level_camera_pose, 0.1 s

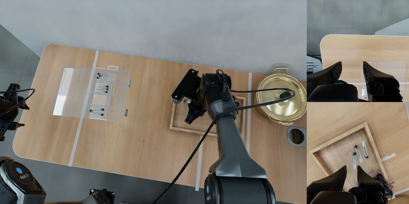R 146 691 177, -1 100 1, 58 0 81, 25. L -421 643 136, -3 100 3, 12 -3 99, 49. Camera 750, 0 96 27, 100 0 0
R536673294499600501558500581025 L395661284497600503512497599049

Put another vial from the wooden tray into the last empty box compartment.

R538674294500600501559499580026 L395661284497600503512497599050
